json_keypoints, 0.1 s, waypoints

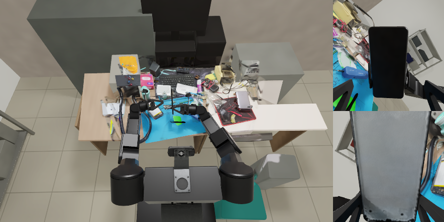R 494 8 162, 6 100 8, 55 3 -84, 72. L 525 81 186, 16 -98 8, -56 -2 83, 99. Camera -116 45 1207, 49 1 -87, -2 -100 -2
{"right": {"points": [487.0, -111.0, 152.3, 468.9, 6.9, 200.3, 519.7, 9.8, 123.1]}, "left": {"points": [505.7, 199.2, 175.8, 491.4, 79.9, 235.1, 557.9, 82.3, 136.3]}}

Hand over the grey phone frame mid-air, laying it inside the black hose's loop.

{"right": {"points": [489.1, -105.2, 143.2, 484.9, 12.9, 176.2, 512.1, 14.8, 132.2]}, "left": {"points": [517.0, 174.2, 169.6, 502.8, 56.1, 231.2, 565.6, 55.7, 130.3]}}
